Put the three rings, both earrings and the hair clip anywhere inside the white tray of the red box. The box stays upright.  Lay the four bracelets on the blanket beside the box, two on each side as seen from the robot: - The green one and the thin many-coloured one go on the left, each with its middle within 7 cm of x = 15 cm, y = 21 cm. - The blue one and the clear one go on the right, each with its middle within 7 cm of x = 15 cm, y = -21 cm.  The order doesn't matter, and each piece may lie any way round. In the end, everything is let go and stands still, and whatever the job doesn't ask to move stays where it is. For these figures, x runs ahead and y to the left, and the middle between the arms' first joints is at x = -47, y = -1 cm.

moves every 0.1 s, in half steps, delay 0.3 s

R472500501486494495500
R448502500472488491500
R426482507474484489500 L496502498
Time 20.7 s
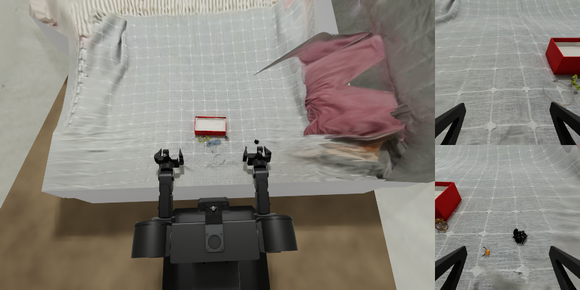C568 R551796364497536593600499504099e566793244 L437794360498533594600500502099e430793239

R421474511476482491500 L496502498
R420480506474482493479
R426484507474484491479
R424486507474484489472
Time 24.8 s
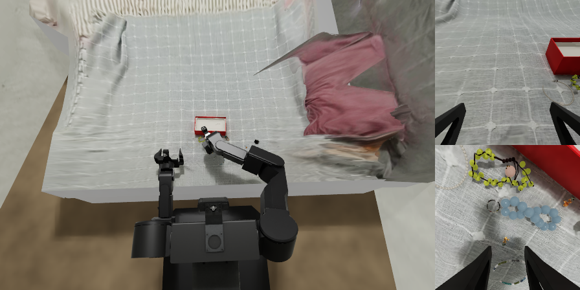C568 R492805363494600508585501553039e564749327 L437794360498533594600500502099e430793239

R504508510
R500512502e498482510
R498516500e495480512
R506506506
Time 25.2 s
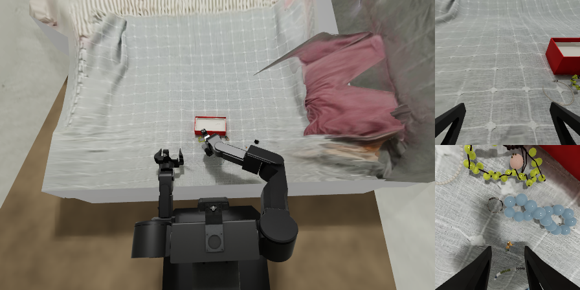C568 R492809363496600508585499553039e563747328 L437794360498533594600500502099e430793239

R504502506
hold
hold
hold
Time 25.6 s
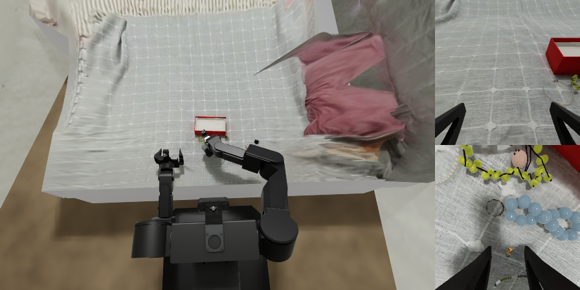C568 R492812362495600507584500554039e562745329 L437794360498533594600500502099e430793239

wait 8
R502502502
R502502502500500500495
R502502500500500500495e500492504
R504502500500500500492e500492504
R506502500500500498492
R504502498498500500492
R504502498498500500492
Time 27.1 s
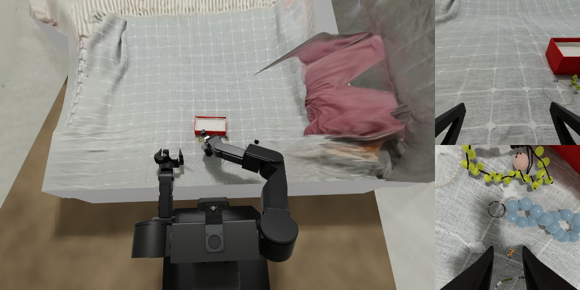C568 R492812363495600508584500554033e562745329 L437794360498533594600500502099e430793239

R506502498498500500492
R506502500498502500492
R506502500498502500492
R506502498498502500493
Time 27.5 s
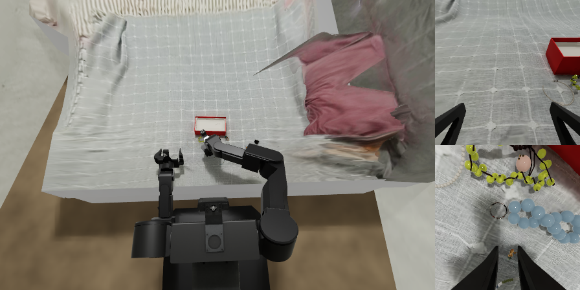C568 R491812362495600508584500555021e562744330 L437794360498533594600500502099e430793239

R506502498500502500495
R506502498500502500495
R504500498498500500495
R504500498498500500495
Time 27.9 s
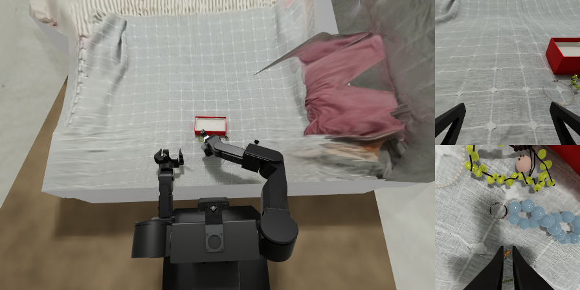C568 R491812363495600508584500554010e562744330 L437794360498533594600500502099e430793239

R504502498498500500495
R504502498500500500506
R506502498
R506502496
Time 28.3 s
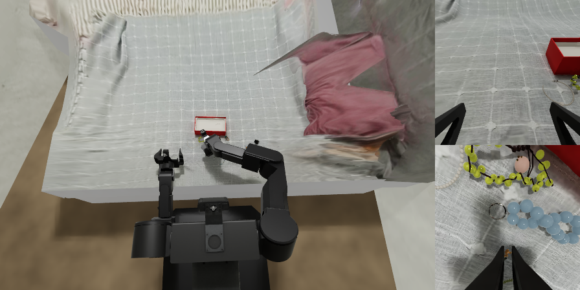C568 R491812363495600508584500554009e562744330 L437794360498533594600500502099e430793239

R506502496
R504500496
R504500496
R504502496
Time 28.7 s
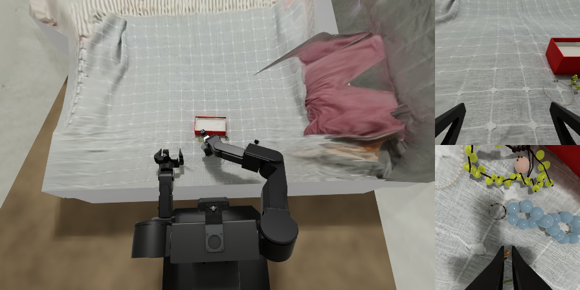C568 R491812363495600508584500554009e562744330 L437794360498533594600500502099e430793239

R504502496
R504502496
R504500496
R504502496
R504500496
R504500496
R504476496498500500509
R504452496
R503428524510498506500
R498412548519498513495e525444519
R499424562519500515495e521448517
R501434570518498511500
R501456562514498511500
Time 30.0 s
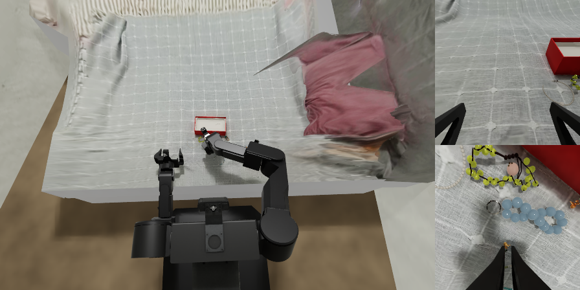C568 R492805365495599510585499553005e563740331 L437794360498533594600500502099e430793239

R500500500500500500500
R500500500500500500500
R492498500502494502500
R496496500
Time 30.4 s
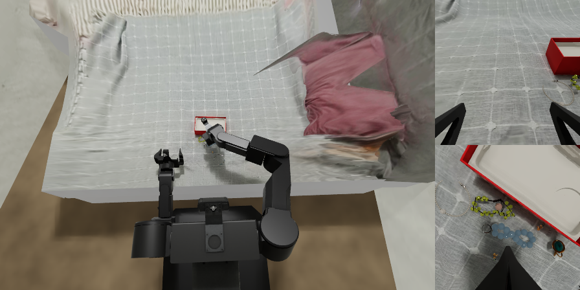C568 R492796376488597521584498554000e565734333 L437794360498533594600500502099e430793239

R498496498
R498496498
R498498498e502502498
R498500498e500502500
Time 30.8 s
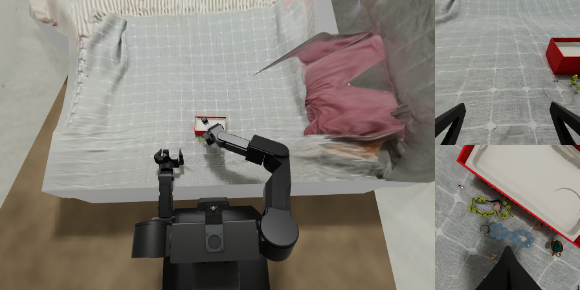C568 R492796376488597521583498555000e565734334 L437794360498533594600500502099e430793239

R498502498e498500500
Re498500500
hold
hold
hold
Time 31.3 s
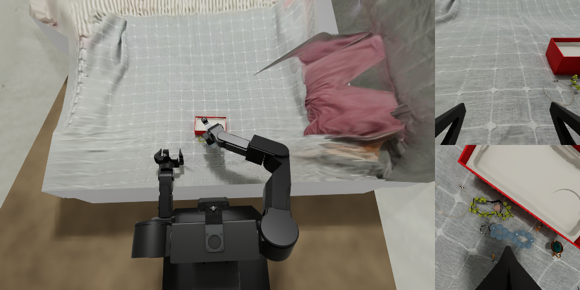C568 R492796376488597521583498556000e565734334 L437794360498533594600500502099e430793239

hold
R501504472490502494538
R504506452484502489538
R498506446484498491528
R490498464490496498508
R491506476492496498500e488480509
R493514476490498496500e483478511
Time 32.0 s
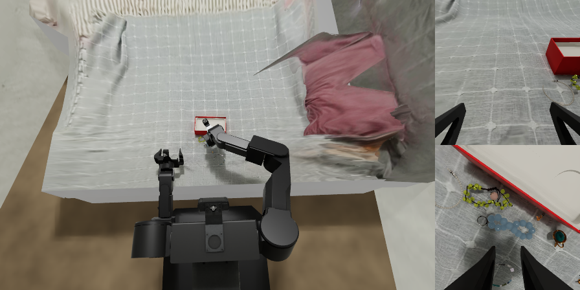C568 R494798371494599514585498553033e565733334 L437794360498533594600500502099e430793239

R497510486496498492500
R491504488496498496500
R493506488494498498500
R497510488494500496500e484484507
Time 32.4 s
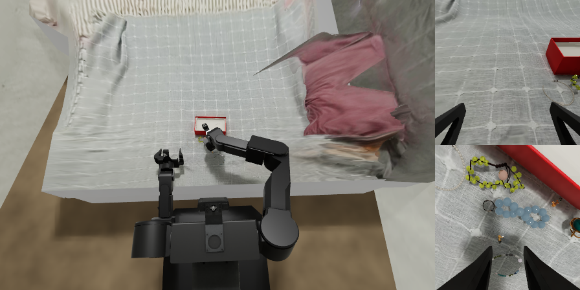C568 R494801366496600506584500554037e564731335 L437794360498533594600500502099e430793239

R495512488494500496500e482480509
R496504494498498494500
R494498498
R496498500
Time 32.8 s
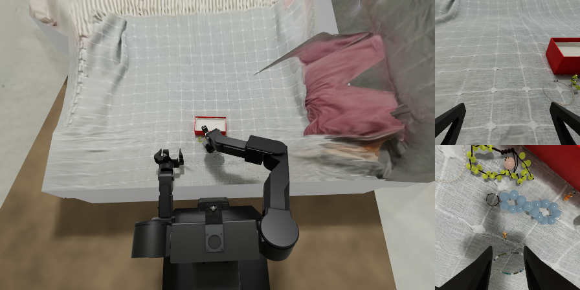C568 R494803363498600501585501553037e562731335 L437794360498533594600500502099e430793239

R494498500
R494498500
R494498500
R494498500
R494498500
R496496500
R498496502
R498496500
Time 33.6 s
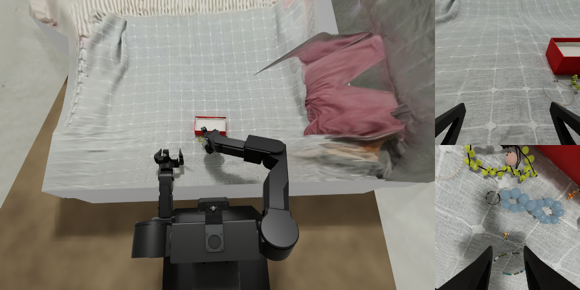C568 R494804362500600501584500554037e560730336 L437794360498533594600500502099e430793239

R498496500
R498496502
R496496502
R496496502
R498510500500498500495
R498520498500498500495
R498526496500500500495
R496522492498500500495
R496522490498498500495e488500501
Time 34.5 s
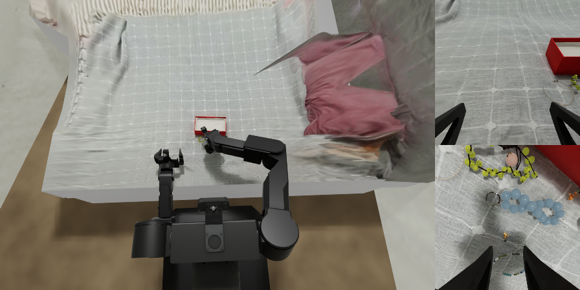C568 R494804363500600501584499554034e560730336 L437794360498533594600500502099e430793239

R496520494e488496503
R500516498
R496508506
R496512502
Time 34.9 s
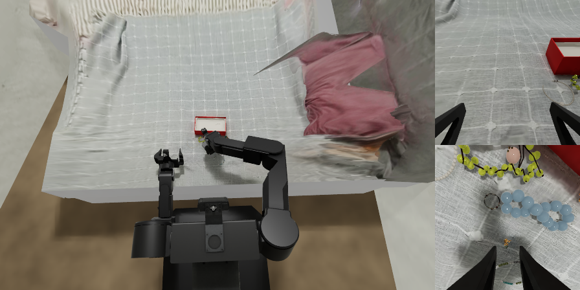C568 R494809362499600500585500553027e559731335 L437794360498533594600500502099e430793239

R496512498
R496510496
R494508494
R494508492
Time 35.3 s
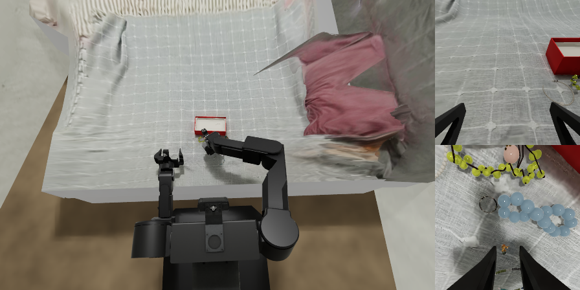C568 R494810363500600501584499554027e558731336 L437794360498533594600500502099e430793239

R496506492
R496506492
R496508492
R496506492
R496508492
R496508492
R496506492
R496506492
R496508492
R496506492
R497510488
R495512486
R495510486
R495508488
R492506490
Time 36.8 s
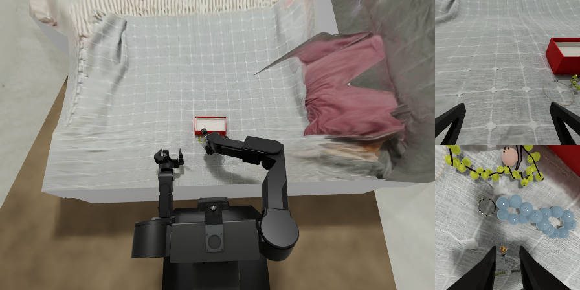C568 R494811363500600501584499554027e558731336 L437794360498533594600500502099e430793239

R492506490
R492506490
R494506490
R494506490
R494504492
R496502494
R494502492
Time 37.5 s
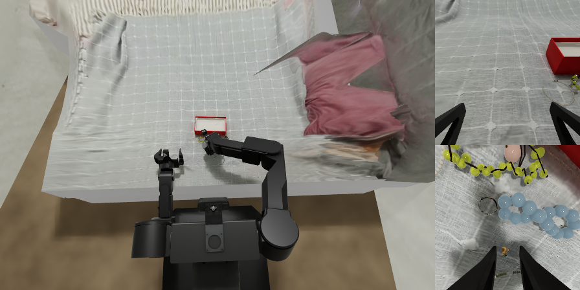C568 R494811362500600501584500554027e558732335 L437794360498533594600500502099e430793239

R496504494
R498504494
R498504494
R498502494
R498502496
R498502496
R498502496
R498502496
R498502496
R498502496
R498502496
R498504496
R498504496
R498504496498500500495
R498504496498500500495
R500504498500500498492
R502504498500500500492
R502504498498500500492
R508504500500502498493
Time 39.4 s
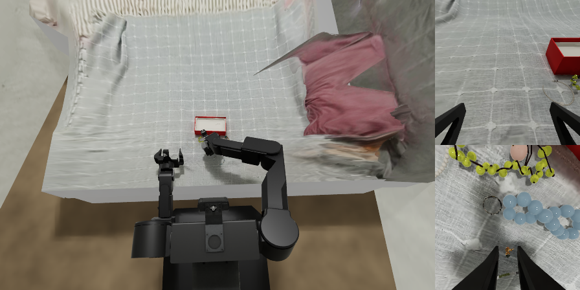C568 R493812362500600501584500554021e557732335 L437794360498533594600500502099e430793239

R508504502500502498495
R508504500498502500495
R508504502500502500495
R510504502500502498495
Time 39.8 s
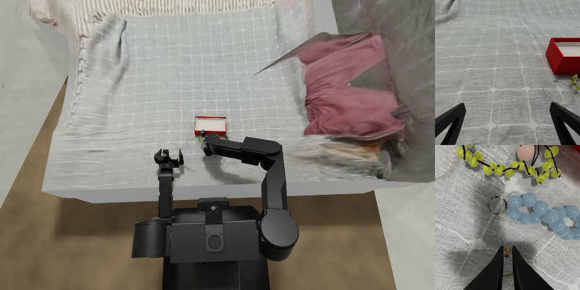C568 R492812361500600500584500554009e557732335 L437794360498533594600500502099e430793239

R508504502500502498495
R508504502500502498506
R508504500
R508504500
R508504500
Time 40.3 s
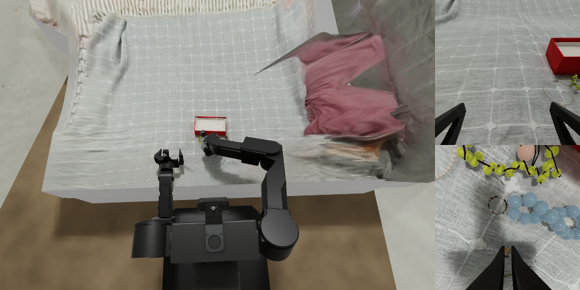C568 R492812361500600500584500554008e557732335 L437794360498533594600500502099e430793239

R508504500
R508504502
R508504500
R508504500
R506504500
R506504500
R506504500
R506504500
R508504500
R508480500500500500509
R506456500
R503428528510500506500
R501406564523500515500
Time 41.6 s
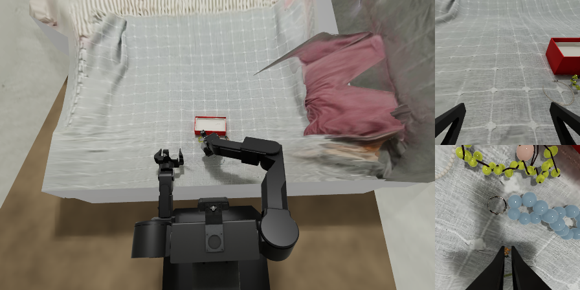C568 R492812361500600500584500554008e557732335 L437794360498533594600500502099e430793239

R502412584525502517500
R502430584523502515500
R500442584521502513500
R508450592521504513500
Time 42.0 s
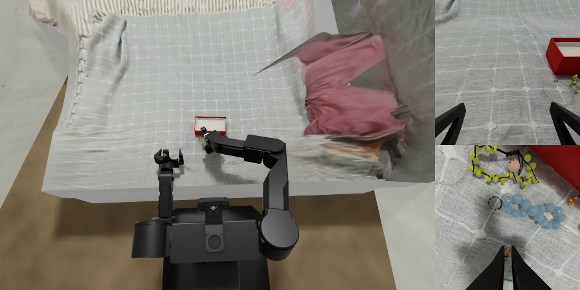C568 R493803365496600506584500554008e560728336 L437794360498533594600500502099e430793239

R514450603523506513500
R518454603524508511500
R518464603524508511500
R514472603521506513500
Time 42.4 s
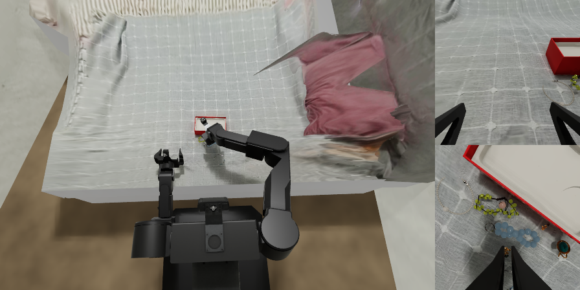C568 R491796377487598517583501556008e562725337 L437794360498533594600500502099e430793239

R512478597520506511500
R509480568514506507500
R498496544512504507500
R494506536514502509500
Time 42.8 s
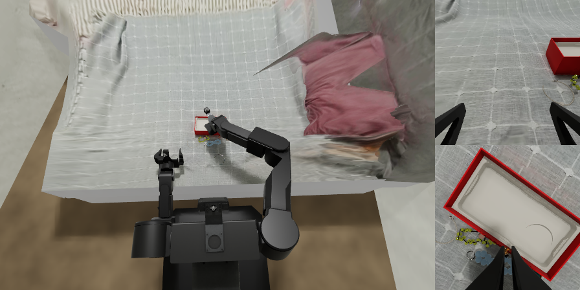C568 R493794393479593530583500555008e563724337 L437794360498533594600500502099e430793239

R497518530510502508500
R501518524508502506500
R499508526508502506500
R497498522506502504500
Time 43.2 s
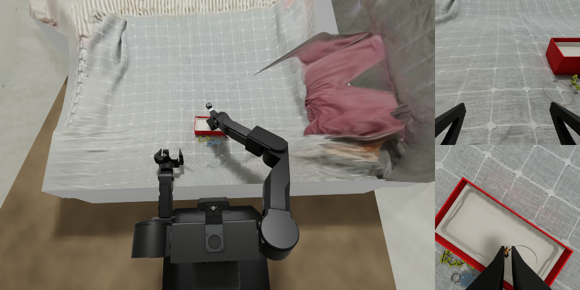C568 R493796401476589538584499554008e561725337 L437794360498533594600500502099e430793239

R497498516
R496500510
R496502508
R496502508
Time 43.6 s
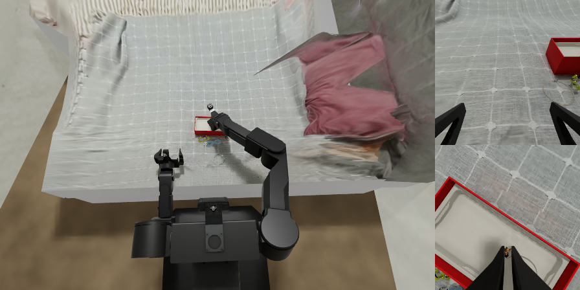C568 R494800403474587541584499554008e560728336 L437794360498533594600500502099e430793239

R496500510
R496498510
R496494508502500502519
R498492508502500502519
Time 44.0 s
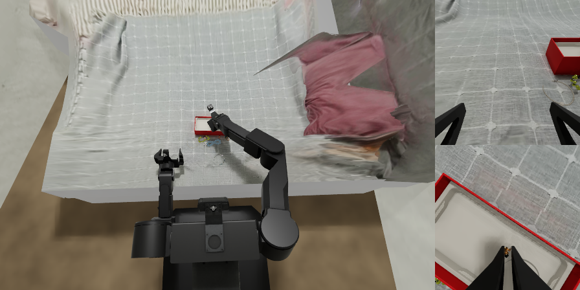C568 R494802403474587541584500554008e559730336 L437794360498533594600500502099e430793239

R496490508502500502512
R498490508
R498490508
R498490508
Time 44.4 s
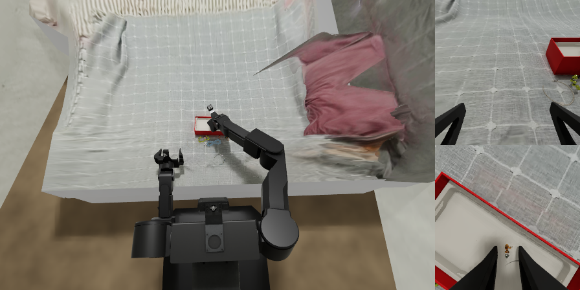C568 R493803403474587541584500554026e559730336 L437794360498533594600500502099e430793239

R498490508
R498490508
R498490508
R498492506
R498494504
R498494504
R498494502
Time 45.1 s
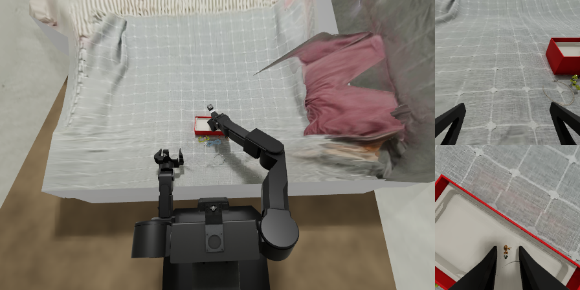C568 R493802404474587542584500554026e559730336 L437794360498533594600500502099e430793239

R498494502
R498494502
R498494502
R498494502
R498496502
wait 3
R500474502
R500450502
R517436489498486494500
R539436476494474490500
R572462467493472484500
R582488458491474482500
